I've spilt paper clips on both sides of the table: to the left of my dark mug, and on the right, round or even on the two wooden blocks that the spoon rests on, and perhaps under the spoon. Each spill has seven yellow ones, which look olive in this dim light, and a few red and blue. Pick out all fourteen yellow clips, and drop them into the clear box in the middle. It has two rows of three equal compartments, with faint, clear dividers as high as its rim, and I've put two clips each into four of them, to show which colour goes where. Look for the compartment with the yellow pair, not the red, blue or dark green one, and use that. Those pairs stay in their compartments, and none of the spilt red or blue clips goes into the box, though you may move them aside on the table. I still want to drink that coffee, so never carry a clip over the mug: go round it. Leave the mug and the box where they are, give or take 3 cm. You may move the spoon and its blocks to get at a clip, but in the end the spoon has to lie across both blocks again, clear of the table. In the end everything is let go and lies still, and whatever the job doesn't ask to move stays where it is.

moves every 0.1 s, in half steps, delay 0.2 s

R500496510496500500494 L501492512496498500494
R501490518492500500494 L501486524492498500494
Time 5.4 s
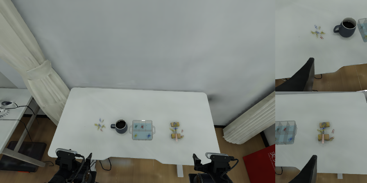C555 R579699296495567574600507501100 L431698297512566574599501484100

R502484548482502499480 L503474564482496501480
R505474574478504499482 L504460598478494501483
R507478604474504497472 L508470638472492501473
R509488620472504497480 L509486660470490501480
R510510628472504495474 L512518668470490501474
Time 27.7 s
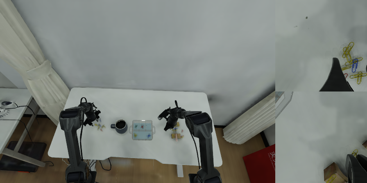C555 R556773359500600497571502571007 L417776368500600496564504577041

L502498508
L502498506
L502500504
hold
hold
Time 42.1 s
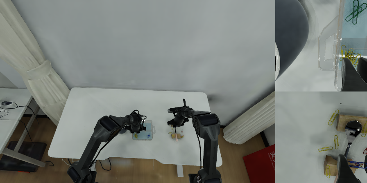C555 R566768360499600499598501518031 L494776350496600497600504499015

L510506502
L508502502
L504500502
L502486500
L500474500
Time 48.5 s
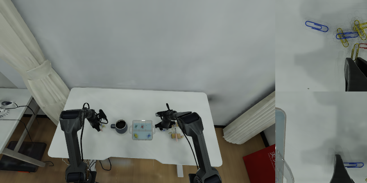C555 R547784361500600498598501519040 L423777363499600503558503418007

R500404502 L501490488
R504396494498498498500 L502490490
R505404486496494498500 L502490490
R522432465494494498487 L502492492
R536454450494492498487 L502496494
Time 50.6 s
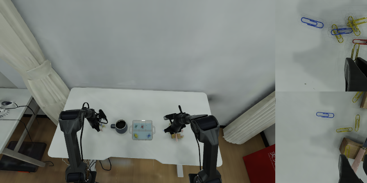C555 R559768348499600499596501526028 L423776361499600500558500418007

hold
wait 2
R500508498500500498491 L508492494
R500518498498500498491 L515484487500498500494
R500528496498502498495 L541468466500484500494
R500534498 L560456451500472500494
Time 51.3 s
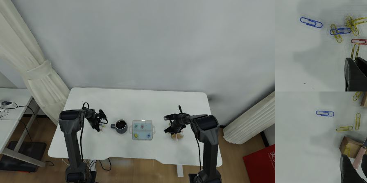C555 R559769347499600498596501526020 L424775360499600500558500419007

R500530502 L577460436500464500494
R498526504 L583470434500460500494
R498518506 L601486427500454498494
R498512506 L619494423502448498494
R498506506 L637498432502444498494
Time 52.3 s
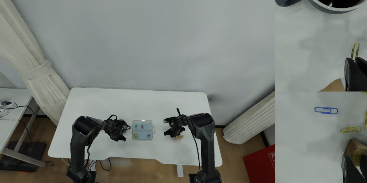C555 R560777345500600496597501525019 L470767336498600499595501468007

R498510508 L620510553498450500494
R498508508 L598514546496460500494
R498508506504498500481 L559530529496476500494
R498508506502498500481 L533546517496488500494
R498508504502498500494 L514552505498494500494
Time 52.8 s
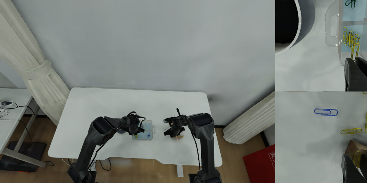C555 R560777346499600498597501525007 L493769346498600500600502497007

R498508502502498500493 L508550504
R498500502502500500493 L508532504500498498514
R498490502 L512518509502498498508
R498468502500498500493 L513508511
R498446502 L512506509
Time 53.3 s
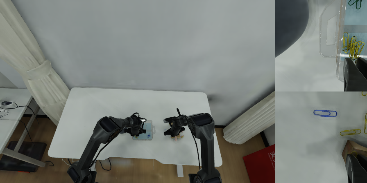C555 R560777346499600498597501525007 L493776345496600497600504499016

R498442502 L510492508
R500452498 L508480506
R500472496 L502464504
R500484496 L498450504
R500488496 L468456495500506498500
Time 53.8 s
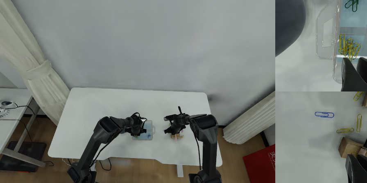C555 R560770347499600499597501525007 L494775346497600498600503500015

R498490498 L437470487500510500500
R498490498 L393488477498518500500
R498492498 L367496478500524498500
R498496498 L355498489502528498500
L354496499504530498500
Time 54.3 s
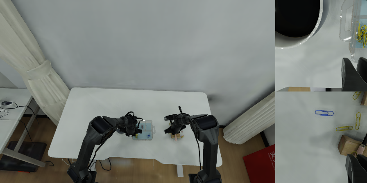C555 R560769347499600498597501525007 L480768341496600496600504492015

L357496526504530496521
L358496550504532498521
L363496578504534498510
L370496594504534498500
L391498605504532498500
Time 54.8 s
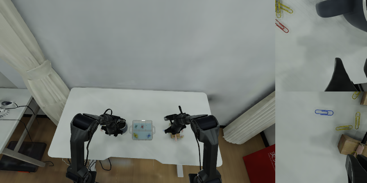C555 R560768347499600498597501525007 L450768346497600496596501473035

L409506602500528500500
L437522575496522500500
L458534550496518500500
L477540523496510498500
L488542509496506498500
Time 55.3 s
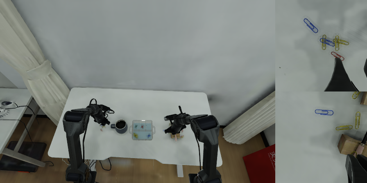C555 R560768347499600498597501525007 L433770366498600499589501455035

L494528504
L496516506
L496506508
L496504510
L496504510
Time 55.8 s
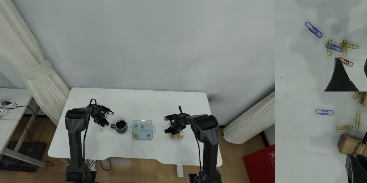C555 R560768347499600498597501526007 L432774365498600496588500452035

L498504510
L498502506
L498502504
hold
hold
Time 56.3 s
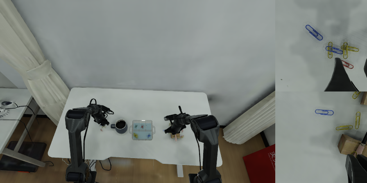C555 R560768347499600498597501526007 L432775366499600496588499453035

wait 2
R490498496498502500493 L500488500
R478496493 L500474500500504500500
R445492480500504500493 L502464508500506500494
R419490474500510500493 L505456518502508500494
R386490461500514500493 L507478522500508500500
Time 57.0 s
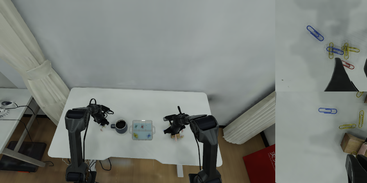C555 R556768345499600498597501526007 L432774367499600497587500451033

R368492450500518498493 L507502522500508500500
R354492455502520500493 L505520512
R346492463504522500493 L504534498
R343496477502520500493 L504524494
R343502483500520498493 L504512496
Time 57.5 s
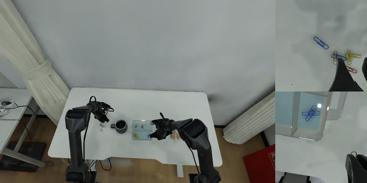C555 R529766336499600499599501516007 L432774371499600498586500448030

R358504504500518498493 L504502500
R373506522500518498493
R404506550500516498493
R431506571500516496493
R456510582498512496493
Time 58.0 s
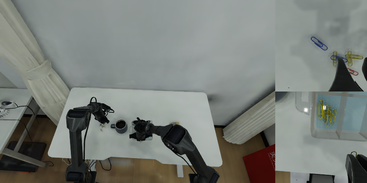C555 R498766337499600500600501505007 L432775370499600497586499448030

R472516585498512496493
R489532563498508498493
R500544538
R503548518
R500546510
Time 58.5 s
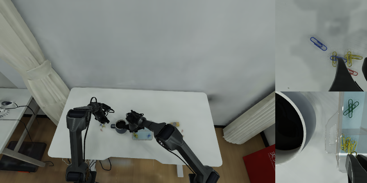C555 R491770351500600499600500498007 L433775370499600497585499448030

R498530510502498500514
R496516510502498502508
R495506512
R495502514
R495502514
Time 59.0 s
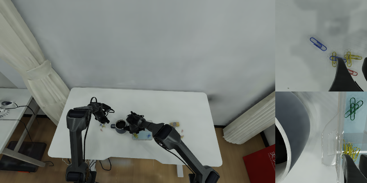C555 R493775350502600497600498498015 L433775370499600497585499448030

R495502512
R496502510
R500504506
R500502504
R500488502
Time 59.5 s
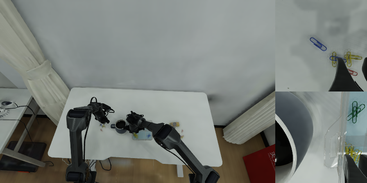C555 R492776351501600498600499498015 L433775370499600497585499448030

R500472502
R506458502
R510444506
R547452512500482498500
R581468514498464496500
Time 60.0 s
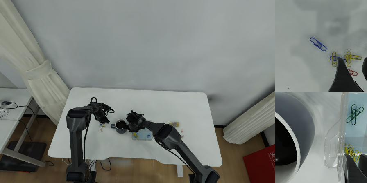C555 R491772353499600500600501498015 L433775370499600497585499448030

R623486526498440496500
R648496537500424498500
R660498545502414500540
R662496547502410500540
R660496545502406500528
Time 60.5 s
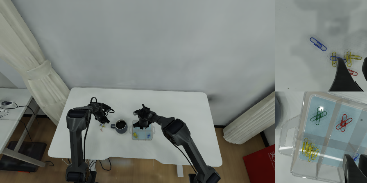C555 R515768359501600498593500537030 L433775370499600497585499448030

R660496543500406500508
R650496539500410500500
R642496536500416500500
R605508525500432502500
R575520515500448502500
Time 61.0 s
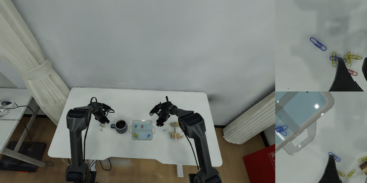C555 R548768368501600497554502584057 L433775370499600497585499448030

R536530502500468500500
R512540493498482500500
R501532488496492500500
R499518488
R498508490
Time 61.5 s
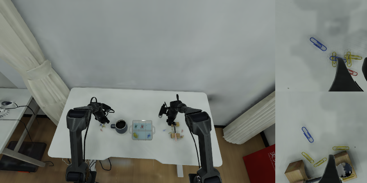C555 R558773371500600498532502595057 L433775370499600497585499448030

R498504492
R498502492
R498502492
R498502492
R498502492
R500502494
